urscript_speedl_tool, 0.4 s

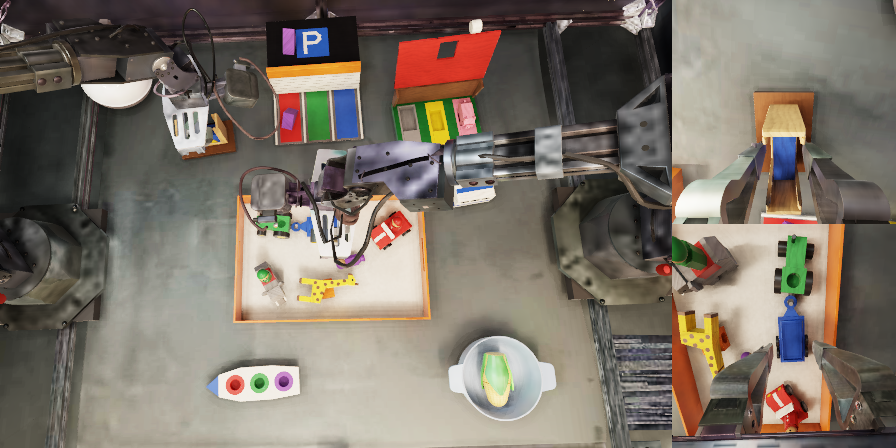R -35 661 156, -26 96 -2, -3 1 100, 41. L -243 684 319, 0 100 0, -17 0 99, 33. Camera 725, -2 98 22, 100 2 0

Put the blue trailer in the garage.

speedl(in_tool([-0.002, 0.001, 0.046, 0.00, 0.00, 0.00]), a=5) # right
rq_move(85) # right
speedl(in_tool([0.000, 0.000, 0.000, 0.00, 0.00, 0.00]), a=5) # left
rq_move(121) # left
